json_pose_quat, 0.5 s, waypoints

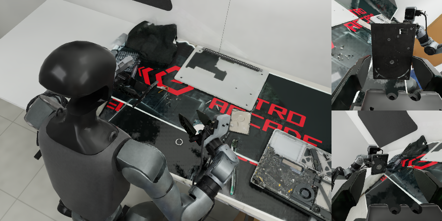R 254 -148 147, 48 87 11, 76 -35 -55, 82. L 270 33 126, 2 -99 -17, -84 -11 54, 70. Camera -205 -305 864, 50 26 -82, 47 -88 0
{"right": {"position": [0.254, -0.148, 0.147], "rotation": [0.549, -0.649, -0.159, -0.502], "gripper": 0.082}, "left": {"position": [0.270, 0.033, 0.126], "rotation": [0.563, 0.676, -0.357, 0.313], "gripper": 0.070}}

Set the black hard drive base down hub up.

{"right": {"position": [0.263, -0.126, 0.151], "rotation": [0.589, -0.609, -0.165, -0.505]}, "left": {"position": [0.273, 0.002, 0.134], "rotation": [0.611, 0.632, -0.345, 0.328], "gripper": 0.059}}
